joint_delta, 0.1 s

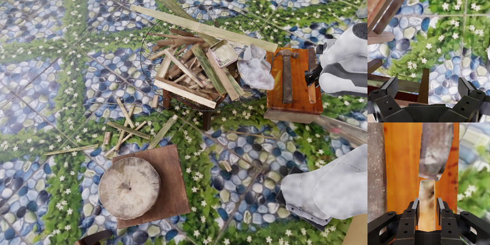R joints -16 -19 -48 -154 -33 143 -22, 193 -661 188, -2 -15 -99, -87 -49 9, 23. L joints -1 -41 -1 -154 1 111 44, 322 274 317, -2 2 -100, -100 2 2, 85. Camera 321 63 987, 24 -30 -92, -80 -60 -2

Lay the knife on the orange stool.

R532561463508539555466477
